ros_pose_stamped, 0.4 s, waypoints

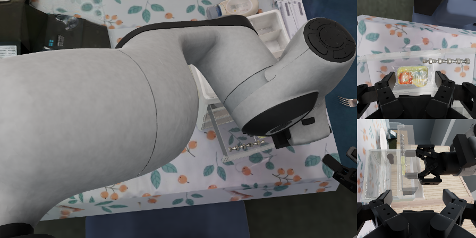R 267 -393 167, 67 73 14, -9 -10 99, 85. L 337 -258 161, -1 0 -100, -21 98 0, 66. Camera 109 -60 858, 34 -1 -94, -4 -100 0
right_pose: {position: {x: 0.2672, y: -0.3928, z: 0.1666}, orientation: {x: 0.236, y: 0.612, z: 0.704, w: 0.272}}
right_gripper: {position: 0.0849}
left_pose: {position: {x: 0.3367, y: -0.2583, z: 0.1612}, orientation: {x: 0.104, y: -0.995, z: 0.001, w: 0.007}}
left_gripper: {position: 0.0661}

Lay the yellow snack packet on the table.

right_pose: {position: {x: 0.2671, y: -0.3930, z: 0.1666}, orientation: {x: 0.235, y: 0.612, z: 0.704, w: 0.272}}
left_pose: {position: {x: 0.3393, y: -0.2609, z: 0.1573}, orientation: {x: 0.103, y: -0.995, z: 0.001, w: 0.001}}
left_gripper: {position: 0.0662}
